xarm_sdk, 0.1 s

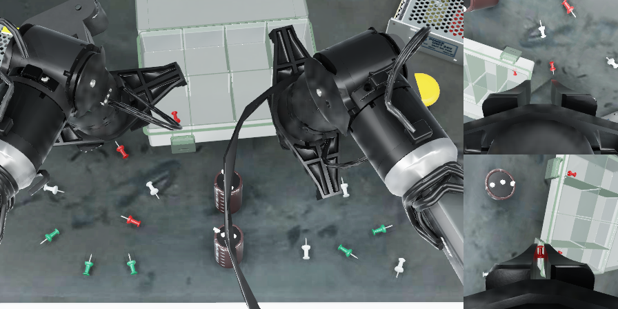R 462 -62 74, 35 18 -92, 88 27 39, 7. L 471 107 64, 34 -12 -93, -32 92 -24, 26. Camera 0 1 853, 48 -1 -88, -1 -100 0
right.set_servo_cartesian([461.8, -61.8, 73.5, 157.1, -3.7, 108.3])
right.set_gripper_position(68)
left.set_servo_cartesian([471.4, 106.6, 64.5, -165.7, 15.9, -156.9])
left.set_gripper_position(255)

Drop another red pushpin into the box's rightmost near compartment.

right.set_servo_cartesian([464.8, -64.4, 75.8, 156.8, -3.6, 108.0])
right.set_gripper_position(0)
left.set_servo_cartesian([467.9, 110.7, 58.2, -166.3, 15.0, -156.2])
